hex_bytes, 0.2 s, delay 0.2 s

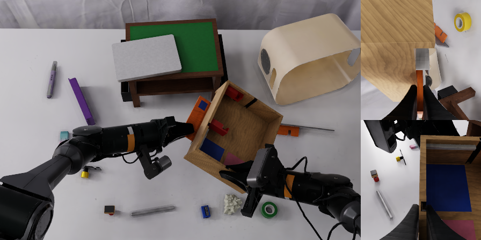R 101 809 282, -85 41 34, 40 8 91, 6. L 14 810 382, 90 33 29, -36 93 8, 5. Camera 972, 0 89 45, 100 0 0

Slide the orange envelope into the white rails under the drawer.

800800800800800800FFF800800800800800800FFF
